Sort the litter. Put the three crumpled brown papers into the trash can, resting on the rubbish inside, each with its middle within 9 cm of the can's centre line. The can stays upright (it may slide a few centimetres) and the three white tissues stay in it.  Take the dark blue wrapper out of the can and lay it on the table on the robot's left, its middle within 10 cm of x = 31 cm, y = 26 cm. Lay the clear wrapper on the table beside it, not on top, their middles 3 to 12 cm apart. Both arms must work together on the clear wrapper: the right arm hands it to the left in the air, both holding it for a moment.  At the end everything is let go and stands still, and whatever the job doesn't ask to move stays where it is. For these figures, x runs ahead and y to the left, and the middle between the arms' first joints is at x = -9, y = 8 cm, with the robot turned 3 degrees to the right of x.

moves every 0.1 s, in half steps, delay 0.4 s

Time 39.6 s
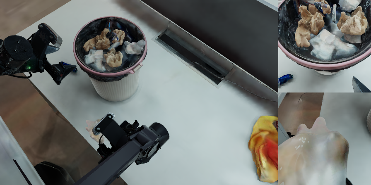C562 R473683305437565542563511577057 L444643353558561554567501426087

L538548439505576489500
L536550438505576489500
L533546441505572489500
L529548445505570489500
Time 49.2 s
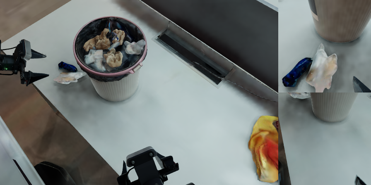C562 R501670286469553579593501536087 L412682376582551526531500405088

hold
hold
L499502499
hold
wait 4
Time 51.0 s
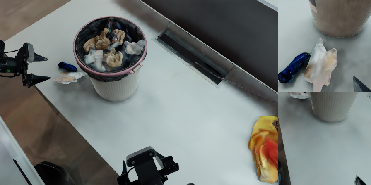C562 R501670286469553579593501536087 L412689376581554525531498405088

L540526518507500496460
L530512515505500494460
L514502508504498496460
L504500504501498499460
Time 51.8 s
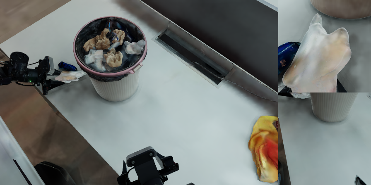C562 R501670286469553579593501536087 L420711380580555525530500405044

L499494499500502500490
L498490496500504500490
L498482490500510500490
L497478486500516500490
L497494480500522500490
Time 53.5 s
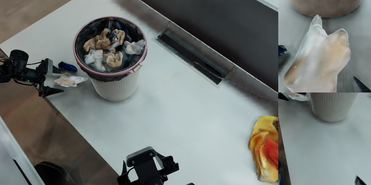C562 R501670286469553579593501536087 L420711375583555511514499401087

L467436486
L476436488
L480444489
L486464492
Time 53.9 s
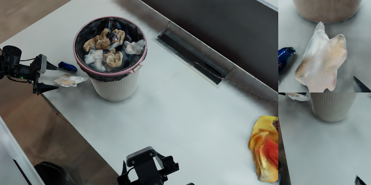C562 R501670286469553579593501536087 L416703375584554512514500401087

L491478492
L496494493
L497498494
hold
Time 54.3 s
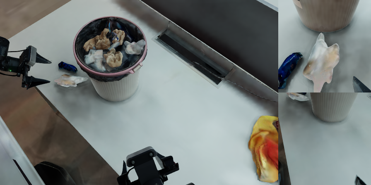C562 R501670286469553579593501536087 L412690375584554512514500401087

hold
hold
hold
hold
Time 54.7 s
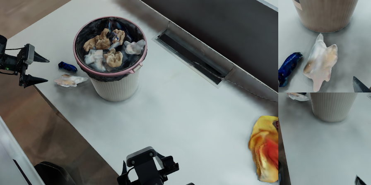C562 R501670286469553579593501536087 L411689374583555511514498401087

hold
hold
hold
hold
hold
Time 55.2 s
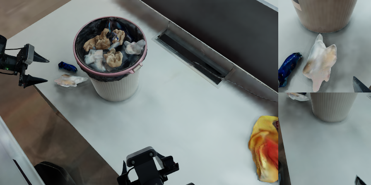C562 R501670286469553579593501536087 L411688374583555510513498401087

hold
hold
hold
hold
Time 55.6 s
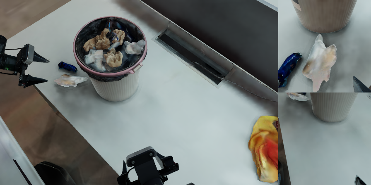C562 R501670286469553579593501536087 L411688374583554510513498401087

hold
hold
hold
hold
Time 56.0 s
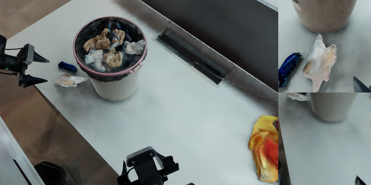C562 R501670286469553579593501536087 L411688374583554510513498401087

done
